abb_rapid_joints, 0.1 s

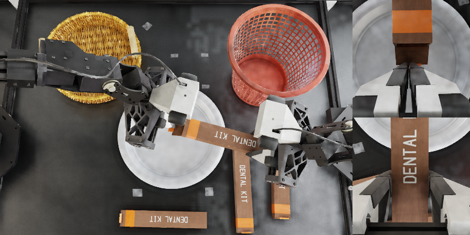R joints 14 -24 53 -28 35 48, -18 -158 139, 14 52 -84, 97 -24 1, 35. L joints 8 8 19 -16 40 33, 27 6 137, -12 -44 -89, -97 25 1, 0. Camera -155 2 803, 28 -1 -96, 0 -100 1
T_ROB_R: MoveAbsJ [14.0,-23.5,52.5,-28.3,35.4,47.6], vmax, fine, tool0;
T_ROB_R: g_MoveTo 34.7;
T_ROB_L: MoveAbsJ [8.0,7.7,19.2,-15.6,40.0,32.5], vmax, fine, tool0;
T_ROB_L: g_MoveTo 0.0;

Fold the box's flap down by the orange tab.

T_ROB_R: g_MoveTo 0.0;
T_ROB_L: MoveAbsJ [7.9,8.3,19.2,-15.6,40.0,32.7], vmax, fine, tool0;
